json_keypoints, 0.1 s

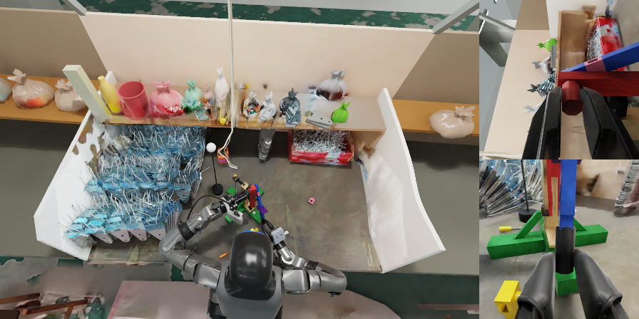R 246 -51 78, 82 58 -1, 58 -82 2, 15. L 294 27 255, 57 -82 2, 2 -1 -100, 16. Camera -134 31 1120, 56 4 -83, 7 -100 1
{"right": {"points": [148.5, -120.0, 79.8, 236.3, -36.3, 77.8, 256.7, -65.3, 78.4]}, "left": {"points": [225.7, 125.4, 252.9, 294.4, 26.6, 236.9, 293.8, 26.9, 272.7]}}

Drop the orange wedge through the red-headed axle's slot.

{"right": {"points": [156.8, -116.0, 79.1, 247.2, -35.8, 74.2, 264.6, -61.3, 74.5]}, "left": {"points": [225.8, 125.4, 252.9, 294.4, 26.8, 244.9, 294.1, 27.0, 264.9]}}
